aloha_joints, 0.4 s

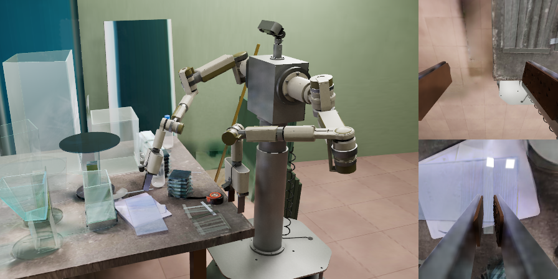R joints -19 102 -45 -120 -63 -116, 647 24 80, 34 13 -93, 0 -99 -14, 11. L joints 12 24 -109 98 -82 136, 371 402 139, -1 0 -100, 0 -100 0, 84. Camera 945 1676 913, -32 -88 -34, -94 34 0
[0.203, 0.418, -1.907, 1.704, -1.425, 2.379, 1.00, -0.327, 1.779, -0.779, -2.098, -1.099, -2.024, 0.13]

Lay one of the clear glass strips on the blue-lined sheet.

[0.204, 0.421, -1.911, 1.706, -1.425, 2.372, 1.00, -0.403, 1.866, -0.596, -2.121, -1.016, -2.092, 0.00]
